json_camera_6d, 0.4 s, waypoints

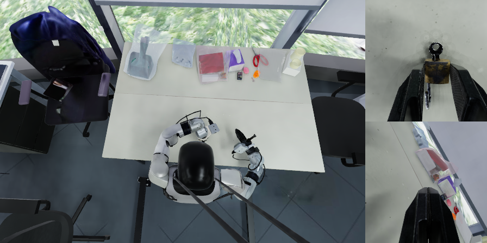R 288 49 981, -47 -81 35, 49 -56 -67, 0. L 119 89 1052, 18 24 95, 43 85 -29, 25. Camera 1042, 1 -32 -95
{"right": {"position": [0.288, 0.049, 0.981], "rotation": [-0.736, 0.142, -0.662, 0.489, -0.564, -0.665], "gripper": 0.000}, "left": {"position": [0.119, 0.089, 1.052], "rotation": [0.884, -0.465, -0.047, 0.432, 0.852, -0.294], "gripper": 0.025}}

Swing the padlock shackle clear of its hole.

{"right": {"position": [0.288, 0.050, 0.981], "rotation": [-0.737, 0.142, -0.661, 0.488, -0.564, -0.666], "gripper": 0.000}, "left": {"position": [0.117, 0.092, 1.056], "rotation": [0.892, -0.450, -0.029, 0.424, 0.860, -0.284], "gripper": 0.009}}
